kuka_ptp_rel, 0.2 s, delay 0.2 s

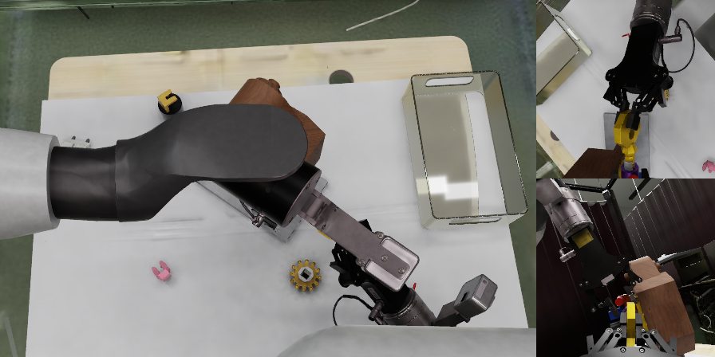R joints -23 10 -20 -77 50 -47 59, 288 -33 231, 64 60 48, 76 -55 -33, 9. L joints -86 33 100 -120 -2 50 -62, 326 27 255, 19 -15 -97, -78 58 -24, 28. Camera 112 64 964, 32 -1 -95, -3 -100 0

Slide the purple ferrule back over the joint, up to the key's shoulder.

R: GRIP(0.0)
L: PTP_REL {A1 -0.62, A2 -0.35, A3 1.34, A4 0.45, A5 -1.57, A6 -0.28, A7 1.93}
L: GRIP(26.6)
